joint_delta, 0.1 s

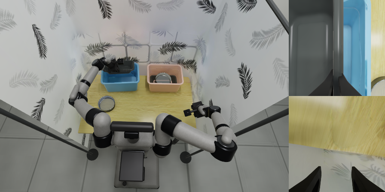R joints -56 121 -74 -123 -15 -23 -35, 244 -411 254, 26 9 -96, 92 29 27, 38. L joints -53 41 -39 -80 6 21 -74, 575 162 265, 10 -49 -87, -99 -9 -6, 5. Camera -185 -43 1275, 47 -1 -88, 2 -100 2

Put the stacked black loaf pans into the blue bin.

R500500500500500500500502 L502498501502498497500495
